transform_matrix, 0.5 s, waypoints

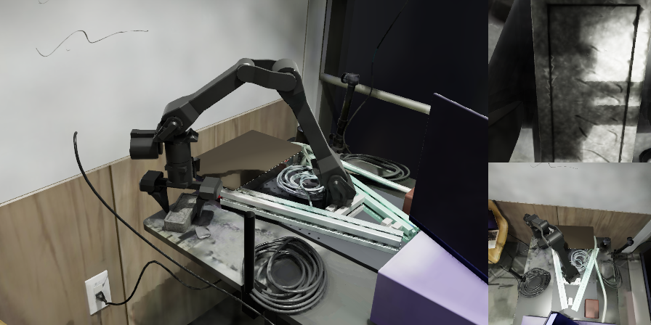R 264 259 20, -1 0 -100, -86 -51 1, 76. Camera -514 864 698, 60 -63 -49, -72 -69 0
matrix: 0.507 -0.862 -0.007 0.264 -0.862 -0.507 -0.004 0.259 0.000 0.008 -1.000 0.020; gripper: 0.076

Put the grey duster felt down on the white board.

matrix: 0.508 -0.861 -0.007 0.264 -0.861 -0.508 -0.003 0.259 -0.002 0.008 -1.000 0.020; gripper: 0.034
